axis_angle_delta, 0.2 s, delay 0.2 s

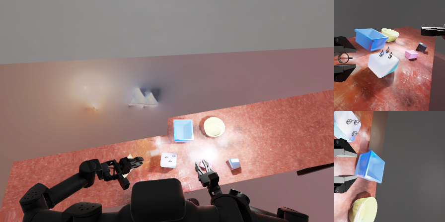R 271 -224 168, 91 28 -31, 29 -96 0, 33. L 313 110 126, 32 -82 -48, -48 30 -83, 22. Camera 37 -30 1344, 43 -2 -90, -6 -100 0

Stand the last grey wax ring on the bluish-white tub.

right position: 0.0 0.0 0.0; gripper: 3.4
left position: -1.1 -4.0 0.0; rotation: -0.69 0.20 0.69 17.9; gripper: 1.8
